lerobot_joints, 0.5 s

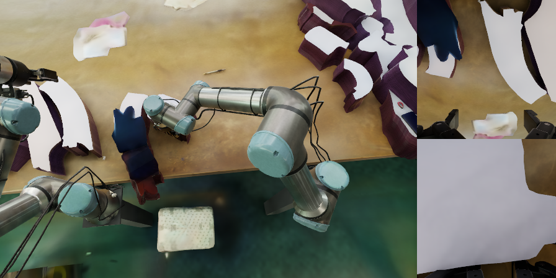R joints 144 -54 85 -121 -96 -92, 314 148 52, 8 -6 -99, -56 -83 1, 35. L joints 72 -127 113 -104 -81 -16, 375 529 430, 49 0 -87, -1 100 0, 87. Camera -180 3 1058, 41 -3 -91, -9 -100 -1
{"right_j1.pos": 144.1, "right_j2.pos": -54.1, "right_j3.pos": 85.3, "right_j4.pos": -121.2, "right_j5.pos": -96.0, "right_j6.pos": -91.7, "right_grip.pos": 40, "left_j1.pos": 72.0, "left_j2.pos": -126.7, "left_j3.pos": 112.6, "left_j4.pos": -104.1, "left_j5.pos": -81.4, "left_j6.pos": -16.4, "left_grip.pos": 100}

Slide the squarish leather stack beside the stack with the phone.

{"right_j1.pos": 145.0, "right_j2.pos": -49.3, "right_j3.pos": 76.7, "right_j4.pos": -117.6, "right_j5.pos": -96.0, "right_j6.pos": -91.9, "right_grip.pos": 86, "left_j1.pos": 72.0, "left_j2.pos": -126.7, "left_j3.pos": 112.6, "left_j4.pos": -104.1, "left_j5.pos": -81.4, "left_j6.pos": -16.4, "left_grip.pos": 100}
